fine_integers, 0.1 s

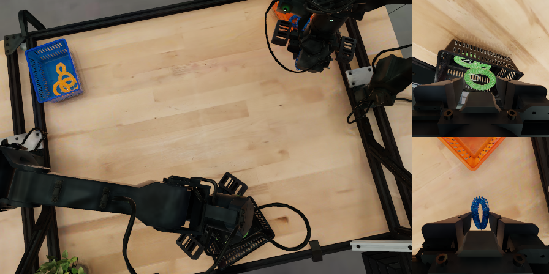R 119 -284 86, -6 2 -100, -48 -88 1, 26. L -228 -6 90, -36 -31 -88, 66 -75 0, 47. Camera -130 9 714, 15 -2 -99, -20 -98 -1
11874,-28410,8606,-30401,7800,929,2566,-22830,-599,9004,27029,10231,-6850,4680

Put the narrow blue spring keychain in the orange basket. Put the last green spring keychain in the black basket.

15112,-29839,8747,-30277,8209,777,44,-25051,-2900,8142,27527,8960,-7212,312
